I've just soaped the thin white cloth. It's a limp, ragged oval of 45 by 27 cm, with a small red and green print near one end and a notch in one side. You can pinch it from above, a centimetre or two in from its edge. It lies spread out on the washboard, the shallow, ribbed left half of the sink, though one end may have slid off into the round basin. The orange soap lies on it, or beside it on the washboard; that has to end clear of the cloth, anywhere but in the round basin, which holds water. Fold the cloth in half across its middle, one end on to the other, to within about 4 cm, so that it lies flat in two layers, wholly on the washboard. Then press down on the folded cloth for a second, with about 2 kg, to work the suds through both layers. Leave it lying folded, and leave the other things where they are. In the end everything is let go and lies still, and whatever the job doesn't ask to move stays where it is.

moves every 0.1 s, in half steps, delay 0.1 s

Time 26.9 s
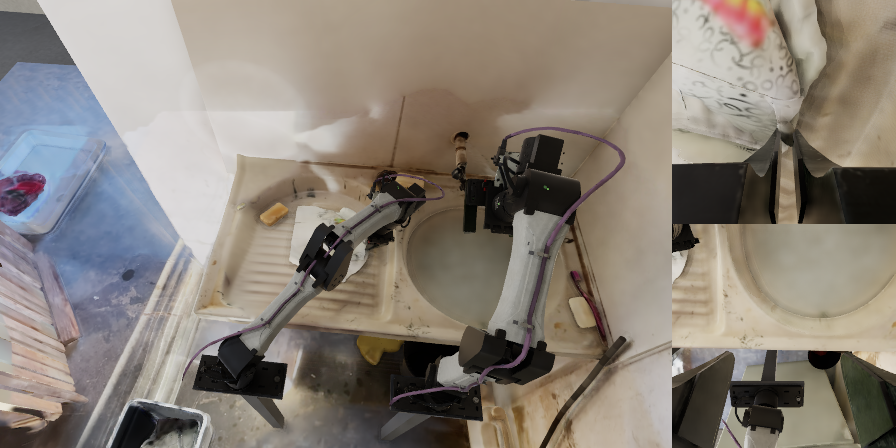C557 R582671358506587549600498491087 L528753394470592525595528511009

hold
hold
L501498502502500499538
L501498502502500499538
L503496501501500497529
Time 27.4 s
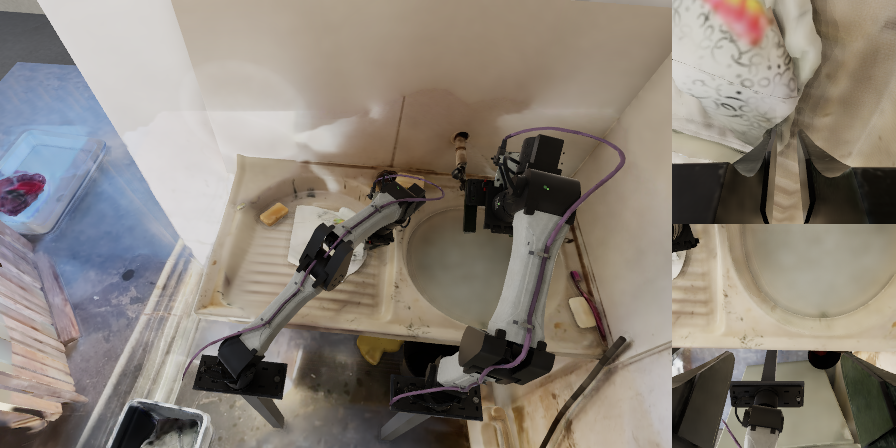C557 R582671358506587549600498491087 L527754393469592525595529511045

L506492504
L506490504
L506492504
L504496501
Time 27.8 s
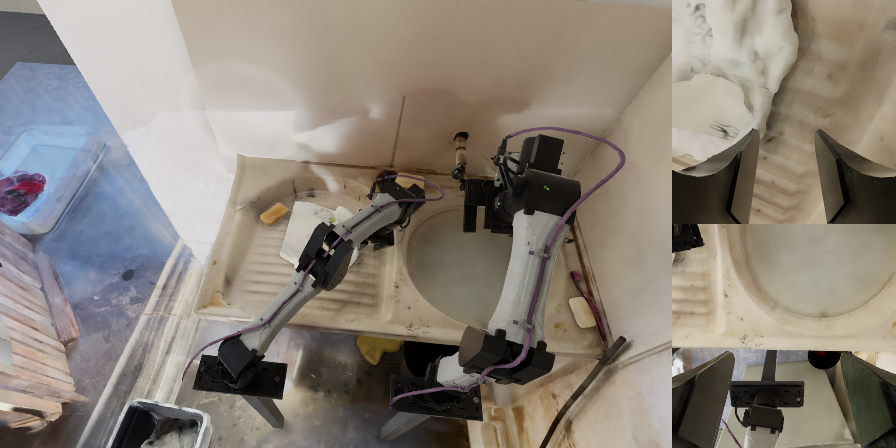C557 R582671358506587549600498491087 L528752394470592526595528511046

L498484488
L490468476499502496500
L488464456497504490500
L496466449498506482500
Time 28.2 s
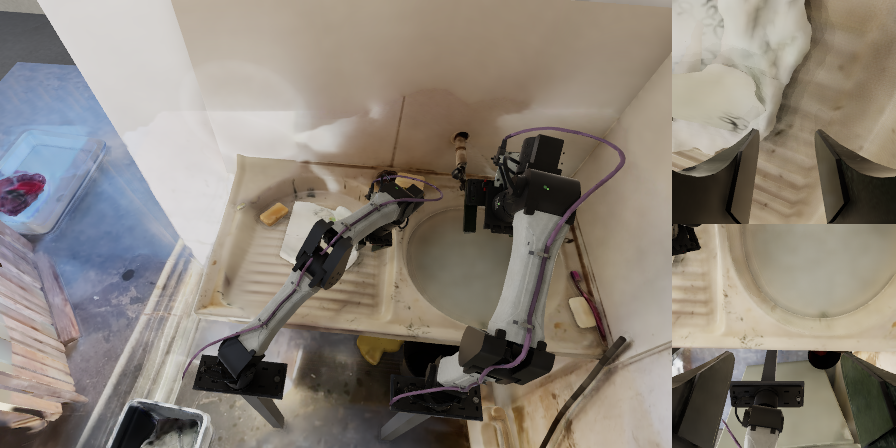C557 R582671358506587549600498491087 L524749390469592525595530510046

L506478441498508473500
L516494438496508470500
L513490443493510466500
L510476453493510465500
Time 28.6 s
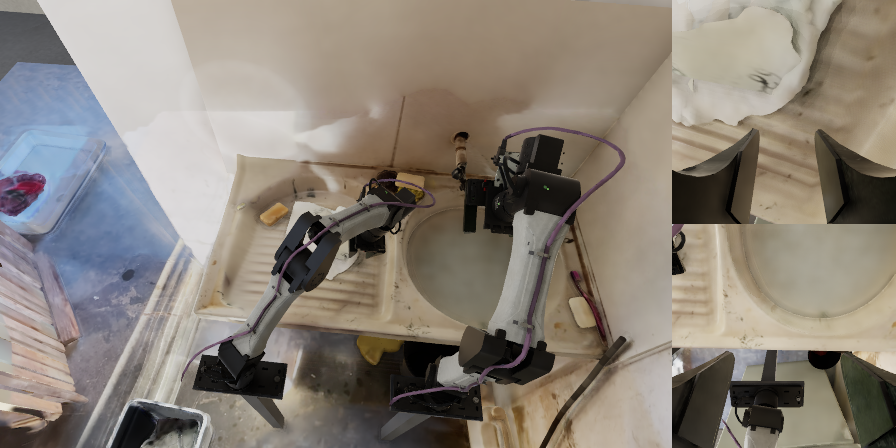C557 R582671358506587549600498491087 L520744380478594524597521507046

L497450484490510463500
L487432513491508465500
L472444545491506473500
L458466558490504482500
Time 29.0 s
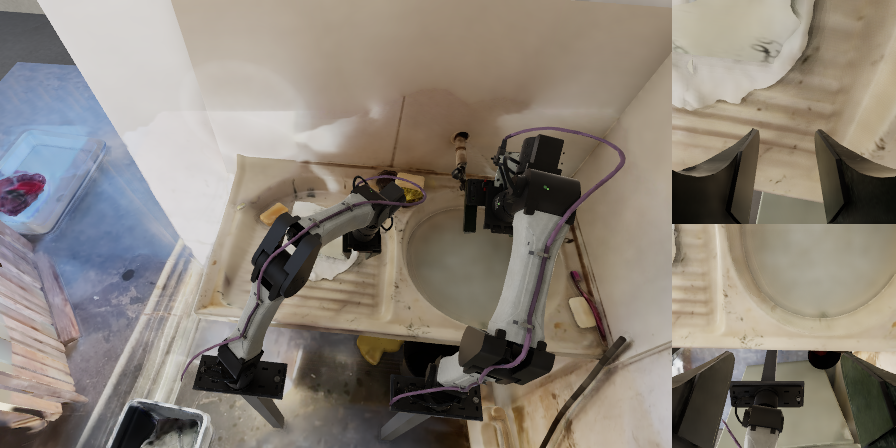C557 R582671358506587549600498491087 L517734380493597524600506503046

L467484548490506489500
L471494547491506492500
L471506545488508495500
L471516547489506497500
